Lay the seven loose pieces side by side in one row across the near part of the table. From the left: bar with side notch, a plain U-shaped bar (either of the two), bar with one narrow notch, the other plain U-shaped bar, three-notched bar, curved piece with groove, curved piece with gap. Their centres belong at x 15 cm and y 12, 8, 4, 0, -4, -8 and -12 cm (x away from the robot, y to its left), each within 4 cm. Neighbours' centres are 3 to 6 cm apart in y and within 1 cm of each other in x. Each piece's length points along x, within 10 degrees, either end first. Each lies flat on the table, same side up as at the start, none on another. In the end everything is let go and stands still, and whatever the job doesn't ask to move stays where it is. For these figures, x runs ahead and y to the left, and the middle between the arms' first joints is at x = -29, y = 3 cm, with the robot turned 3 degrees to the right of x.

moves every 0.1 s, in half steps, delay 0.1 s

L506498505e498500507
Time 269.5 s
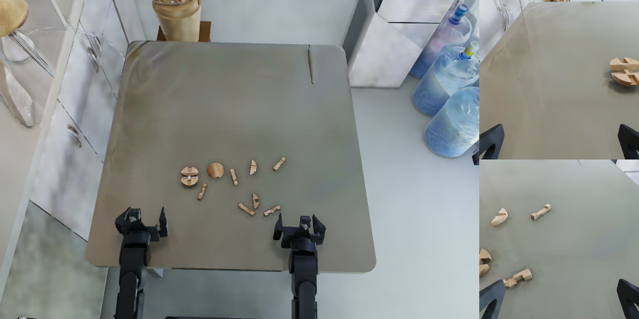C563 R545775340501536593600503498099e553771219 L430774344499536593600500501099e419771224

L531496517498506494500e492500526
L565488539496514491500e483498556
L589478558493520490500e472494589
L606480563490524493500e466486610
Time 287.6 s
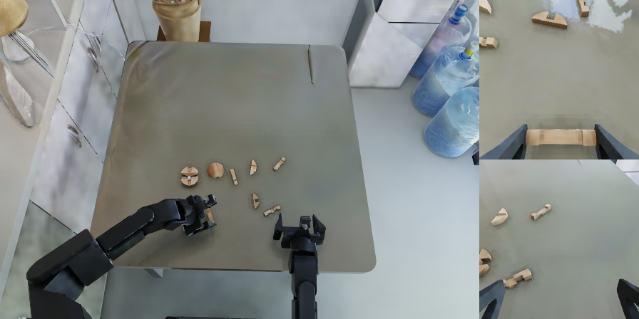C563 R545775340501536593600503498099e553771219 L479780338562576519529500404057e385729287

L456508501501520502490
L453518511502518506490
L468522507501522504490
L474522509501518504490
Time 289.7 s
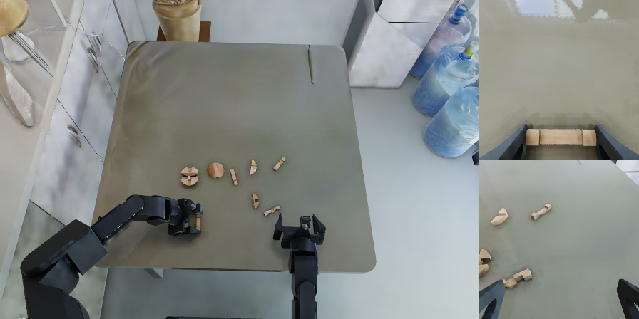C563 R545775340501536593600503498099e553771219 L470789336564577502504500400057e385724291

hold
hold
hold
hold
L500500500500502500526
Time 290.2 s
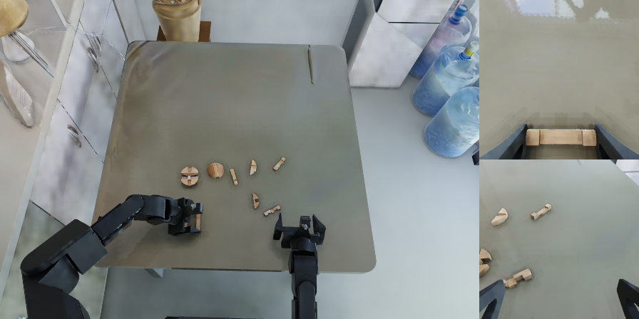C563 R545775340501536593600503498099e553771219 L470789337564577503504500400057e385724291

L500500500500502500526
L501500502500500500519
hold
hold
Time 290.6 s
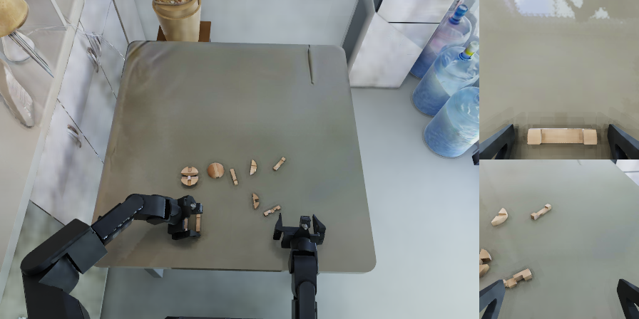C563 R545775340501536593600503498099e553771219 L470789337564577502503500400081e385724291

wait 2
L498474504
L495450506
L478442504
L457448493
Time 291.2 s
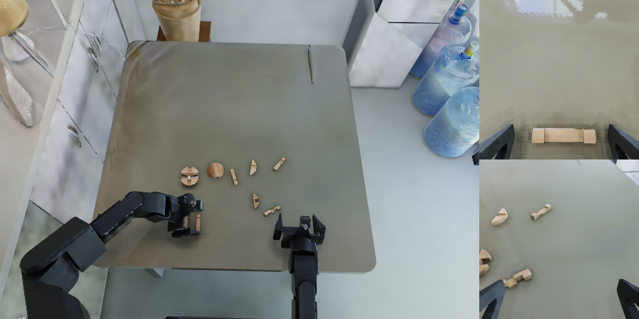C563 R545775340501536593600503498099e553771219 L470785337564577501503499400081e384722292

L435462487
L427462488
L437462493
L439470496
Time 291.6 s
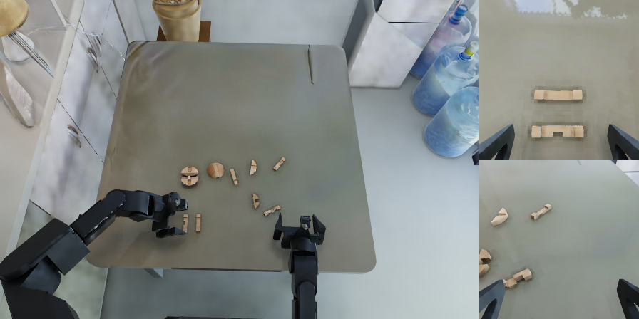C563 R545775340501536593600503498099e553771219 L458779335563578501503499400081e376717288

L445482494
L450490493
L455494497
L468496497
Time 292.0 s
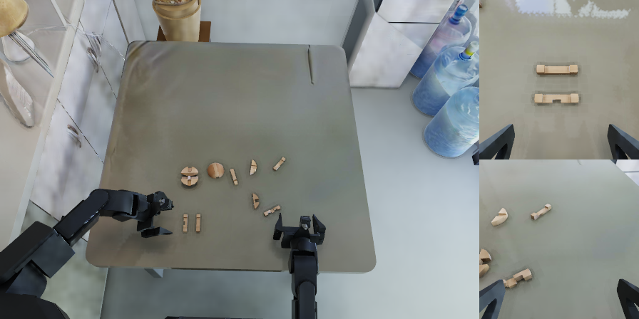C563 R545775340501536593600503498099e553771219 L449776335564577501503499400081e371713284

L472496496
L472498496
L470498497
L472498499
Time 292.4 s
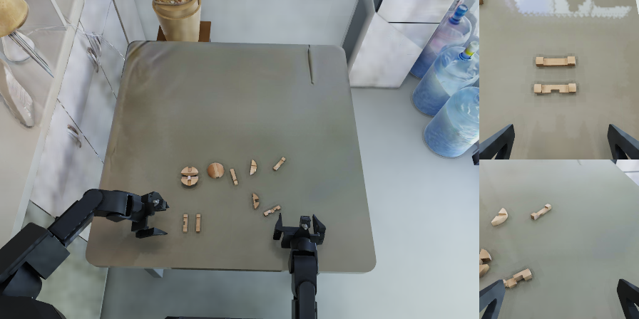C563 R545775340501536593600503498099e553771219 L446776334564576501502500400081e369712282

L472500499
L470500500
L469502499
L474502499
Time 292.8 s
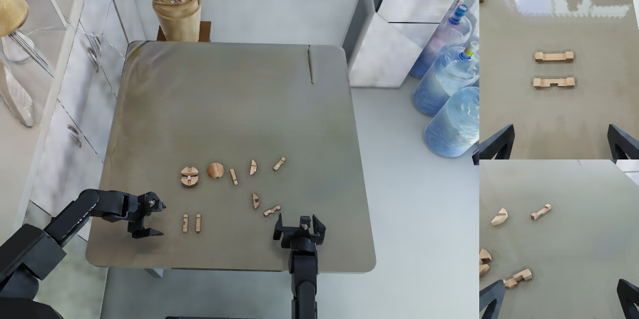C563 R545775340501536593600503498099e553771219 L444775334565576501501500400081e368711281

L480504500
L484504499
L486504501
L487502500
L487502500
L489504499
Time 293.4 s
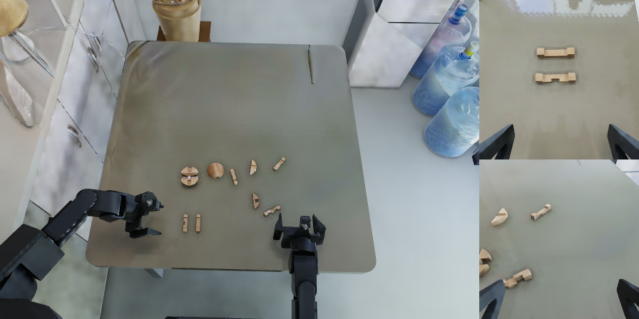C563 R545775340501536593600503498099e553771219 L442775334564576502502500400081e367711281

L493504498
L498504497
hold
hold
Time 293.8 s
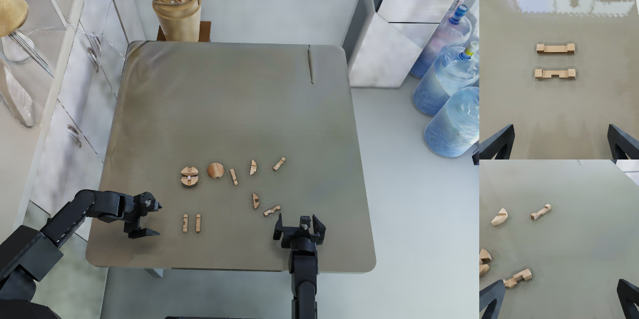C563 R545775340501536593600503498099e553771219 L441776334564577502503500400081e367711280

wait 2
R492496506500498500500e506500508
R471488522500490503500e525498529
R440474541498476504500e549492561
R424458558498466501500e575484594
R415464557492462496500e589470613
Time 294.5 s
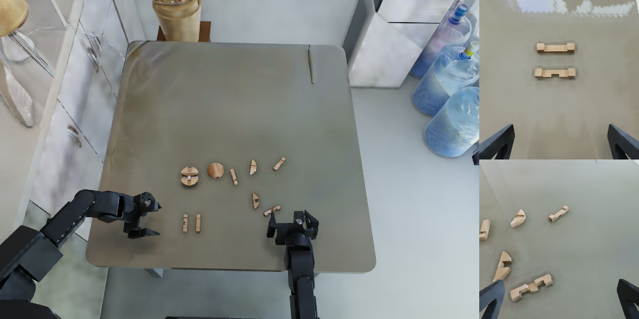C563 R535771345487538592599508511099e561768228 L441776334564577502503500400081e367711280

R414486543483460491500e596454618
R425504527476460485500e598440619
R454522512470464480500e595426611
R484536499468470474500e590418597
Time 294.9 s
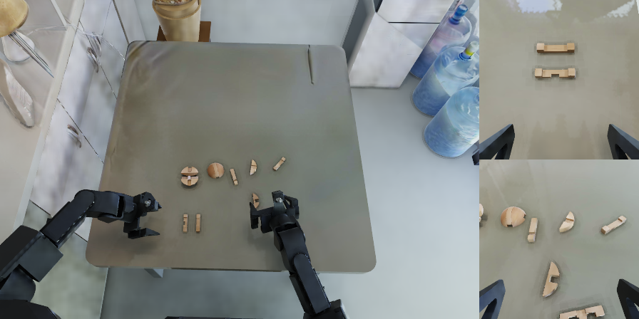C563 R519770350466554577593507536099e578759249 L441776334564577502503500400081e367711280

R514544492468478472500e579418580
R531544488469486473500e566424563
R538536491476492478500e547438545
R530522497486496485500e529460528
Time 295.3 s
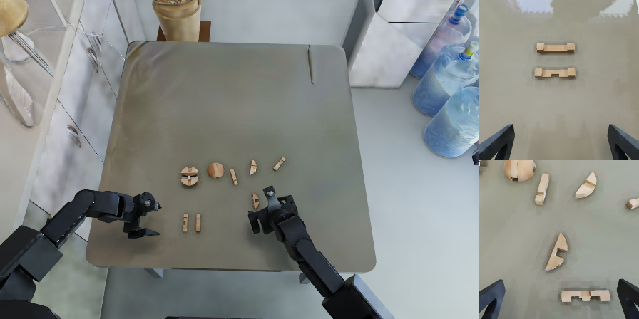C563 R521777347467572561589502546099e590747261 L441776334564577502503500400081e367711280

R520510503494500492500e514482512
R510504503
R506500505
R506500505
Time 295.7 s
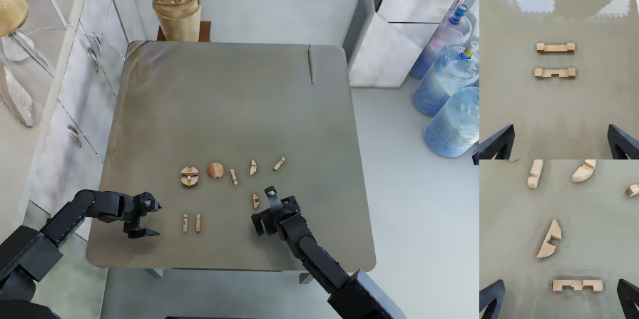C563 R523779346469576557588501547099e593743264 L441776334564577502503500400081e367711280

R506500505
R506500505
R506500505
R505500504
R504500502
hold
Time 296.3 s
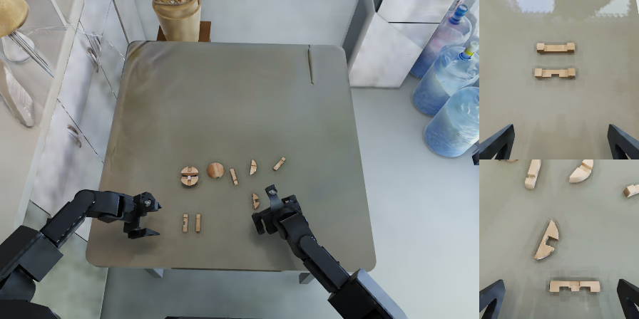C563 R524779347470576557589500546099e593743264 L441776334564577502503500400081e367711280

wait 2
R502516503500500500489
R502530506500500500489
R502534503499500498494
R500530500
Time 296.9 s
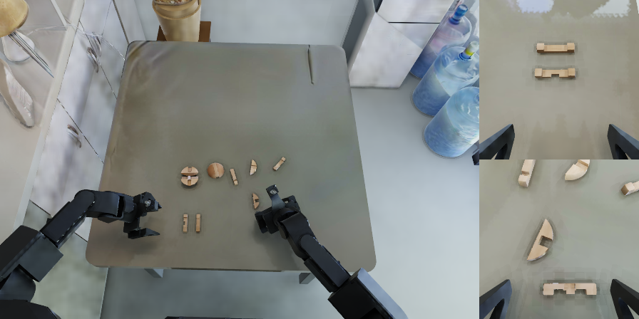C563 R526783348471577557589499546088e593743264 L441776334564577502503500400081e367711280

R499524498
R500524497
R498524497
R496524495
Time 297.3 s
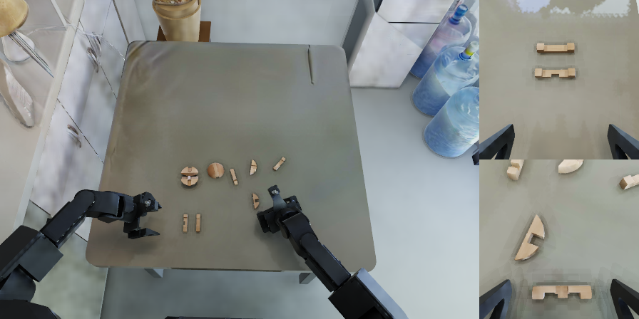C563 R527785349471576558589499546088e593743264 L441776334564577502503500400081e367711280

R495520494
R492518493
R492518493
R491516492
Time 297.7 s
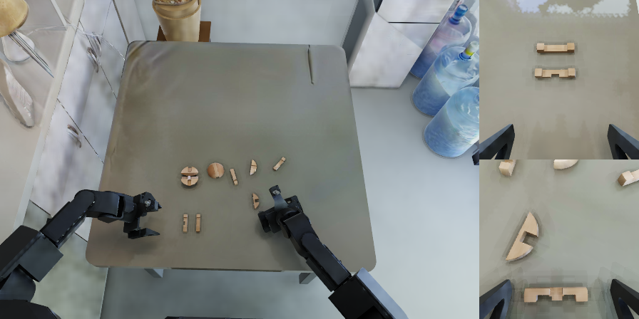C563 R528787350472576558589498546088e593743264 L441776334564577502503500400081e367711280

R488514491
R487510490
R487510490
R487510490
R487510490
R487510490
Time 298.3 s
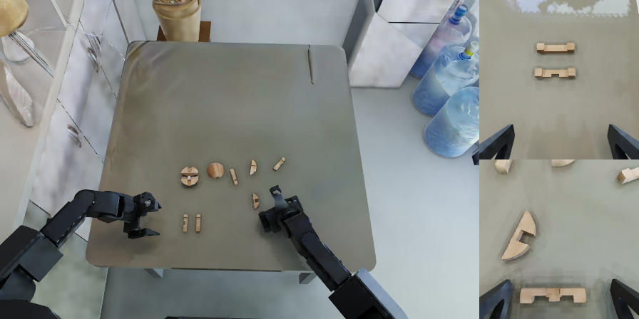C563 R528788350472576558589498546088e593743264 L441776334564577502503500400081e367711280

R491508492
R495504496
hold
hold
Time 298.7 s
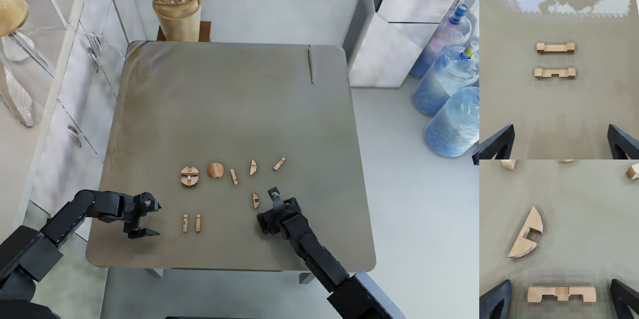C563 R527789349471577557589499546088e592744264 L441776334564577502503500400081e367711280

hold
hold
hold
R500500500500500500461
R500500500500500500461
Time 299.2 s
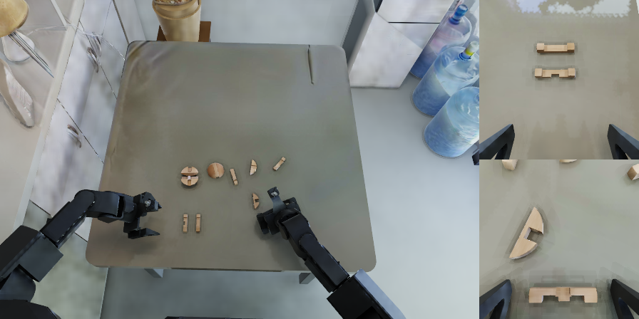C563 R526789349471577557589499546081e592744264 L441776334564577502503500400081e367711280

R500500500500500500475
R500500500500500500493
R500500500500500500493
R500500500500500500493
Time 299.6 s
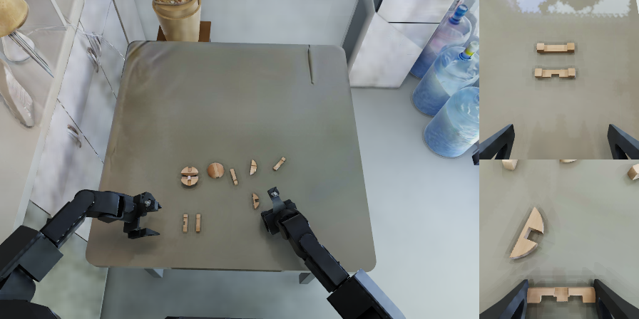C563 R526789349471577557589499546057e592744264 L441776334564577502503500400081e367711280

R502476503500496500490
R505450506500492500490
R495440504503480500490
R487434503508468501490
R478446501507464500490
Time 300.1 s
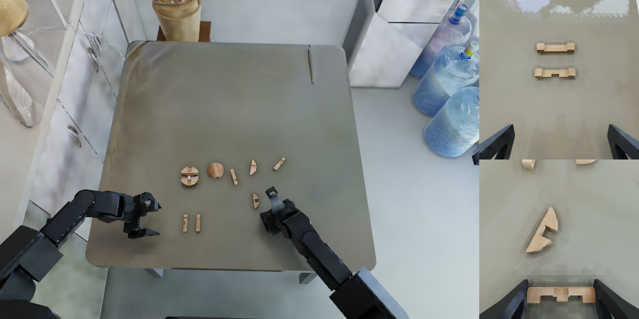C563 R524785347464578551583502555057e594742265 L441776334564577502503500400081e367711280

R472462499506464498490
R468476497504466499490
R472482499504466499490
R477488503503468498490
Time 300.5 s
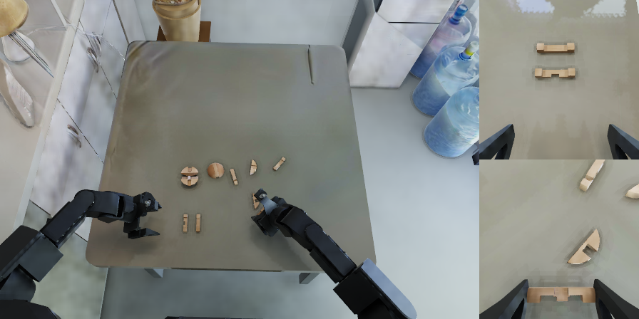C563 R515780343450576541564501576057e595737270 L441776334564577502503500400081e367711280

R476488505503468498490
R472488506502468499490
R464488505503466500490
R461488505503466500490
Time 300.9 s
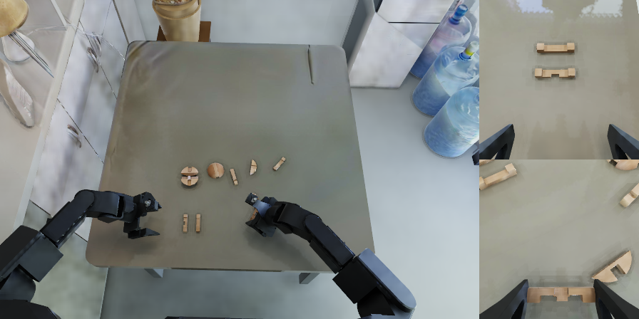C563 R509781340442577527543501590057e594733276 L441776334564577502503500400081e367711280

R465488504503466498490
R469494506503468498490
R470498507504468499490
R480512510503468498490
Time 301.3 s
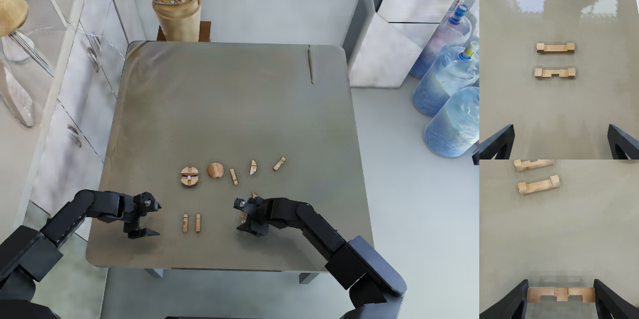C563 R501781337436576510517501598057e589731283 L441776334564577502503500400081e367711280

R491516514502474499490
R499514521503484498490
R505510519503492498490
R505506516502494499490
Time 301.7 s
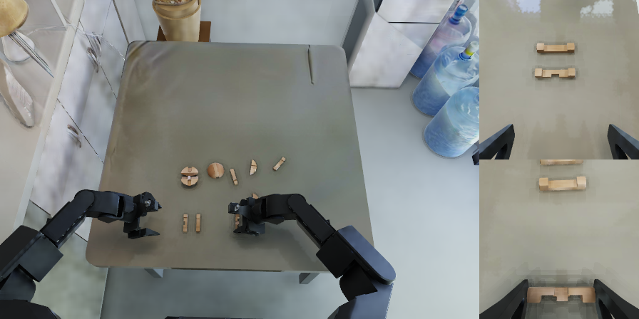C563 R498786336435576499500501600057e583730289 L441776334564577502503500400081e367711280

R505504516
R505502519503498498490
R503496518
R503496518
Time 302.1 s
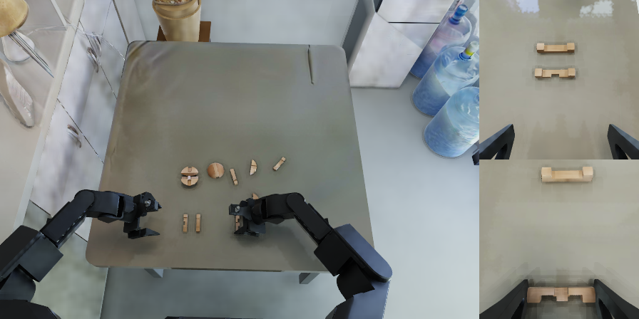C563 R498789336435576496496502600057e582730290 L441776334564577502503500400081e367711280

R504500515
R504500512
R506500511
R506500511
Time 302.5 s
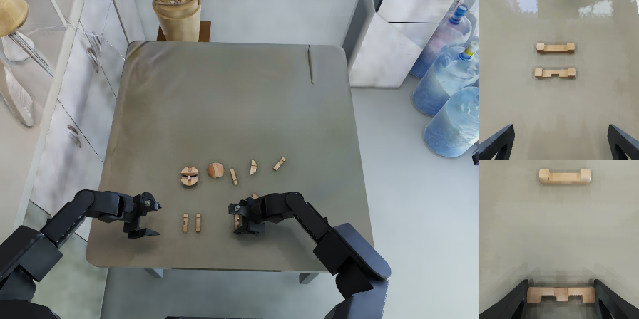C563 R497789337435576497496501600057e581729291 L441776334564577502503500400081e367711280

R506500511
R506498511
R506498511
R506498511
R506498511
R507494512
R508490514
R508492514
R508492514
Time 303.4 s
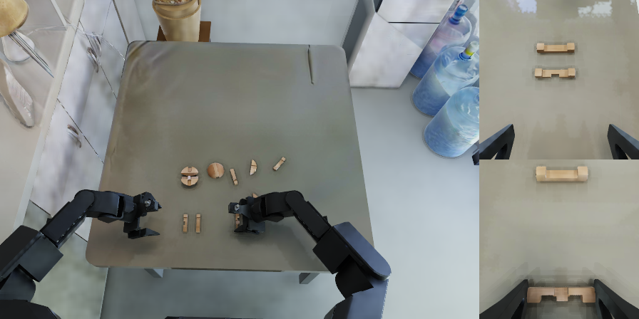C563 R498789338436577497496501600057e581729291 L441776334564577502503500400081e367711280

R507496512
R503500510
R503500508
R502498506
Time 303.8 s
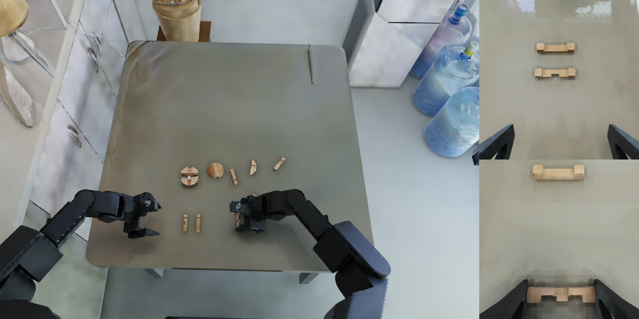C563 R498789339435576497496501600057e581729292 L441776334564577502503500400081e367711280

R504498505
R504498505
R502498503
R502498503
R502498503
R502498503
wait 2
R501498502500502500526
R501500502500502500526
R499498498501500502519
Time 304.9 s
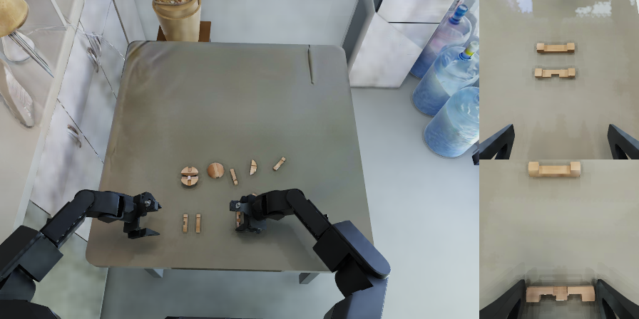C563 R499789339436577498497500600070e581728292 L441776334564577502503500400081e367711280

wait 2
R498498497
hold
R502476503500504500500
R506450508500508500500
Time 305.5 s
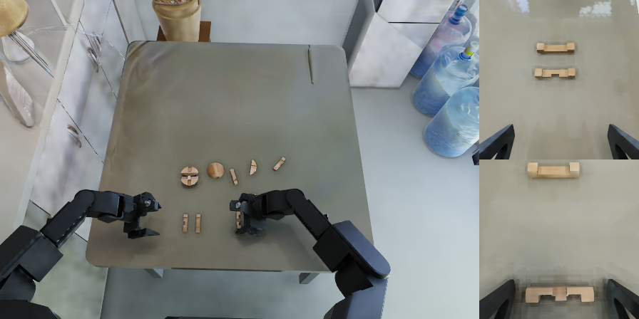C563 R499789340437578498499501600081e582728292 L441776334564577502503500400081e367711280

R499444511502520503500
R493448520504532502500
R483466521504534505461
R481492517501534504461
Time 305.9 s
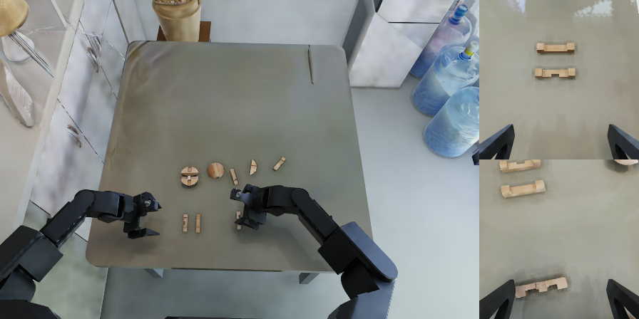C563 R499780345438578512518499598074e584728290 L441776334564577502503500400081e367711280

R485504524497534502474
R480498530498534504494
R470492533501534504500
R466496528501534504500
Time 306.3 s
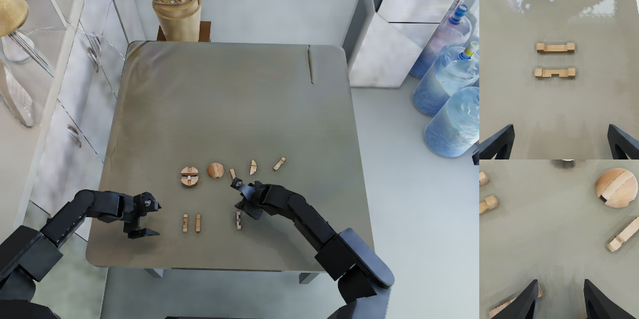C563 R500780355446578531548499588040e582733287 L441776334564577502503500400081e367711280

R471500527499534506500
R472500529499534506500
R474498532501534504500
R474498532500534503500
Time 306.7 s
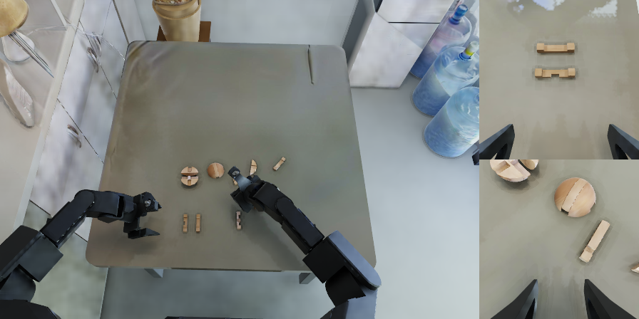C563 R498779364456577546570498571040e575738288 L441776334564577502503500400081e367711280

R476502531498536504500
R476504531498536504500
R485512517495522504500
R487518513495518504500
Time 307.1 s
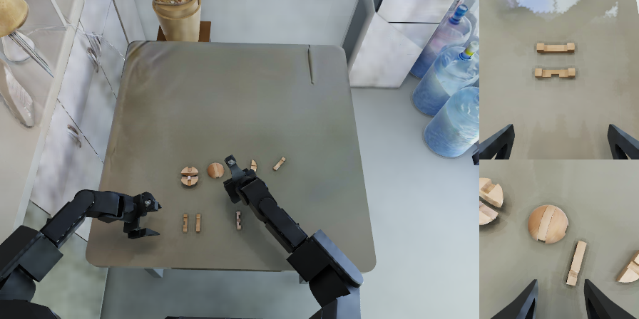C563 R493777370465576555584498555040e567741289 L441776334564577502503500400081e367711280

R499518518496522501500
R491518517496520501500
R484514512498514501500
R492510506498508501500
